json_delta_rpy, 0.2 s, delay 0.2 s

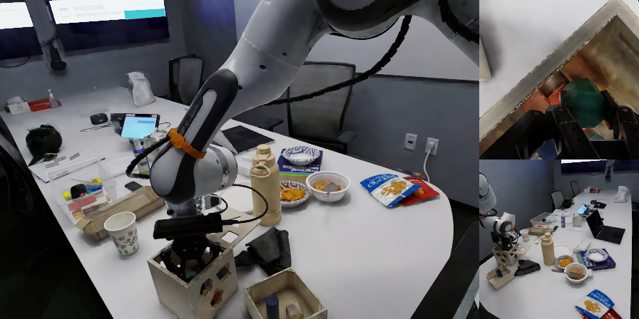R 505 327 72, -28 25 -93, 55 83 6, 37. Camera 37 523 613, 71 -56 -43, -65 -75 -10

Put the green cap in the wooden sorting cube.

{"arm": {"grip": 0.60}}
